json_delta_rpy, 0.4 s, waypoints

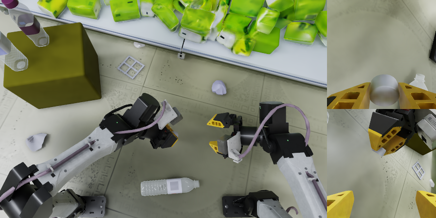R 222 -152 200, 17 87 -46, 78 17 61, 64. L 231 -29 144, -1 -72 -70, -80 -41 44, 27. Camera 58 -1 893, 34 0 -94, 0 -100 0

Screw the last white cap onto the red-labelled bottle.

{"right": {"position": {"x": 27.4, "y": -43.0, "z": -16.4}, "rotation": {"roll": -13.6, "pitch": 19.7, "yaw": -22.7}, "grip": 0.69}, "left": {"position": {"x": 27.0, "y": -14.8, "z": -55.5}, "rotation": {"roll": 25.8, "pitch": 3.5, "yaw": 13.1}, "grip": 0.15}}
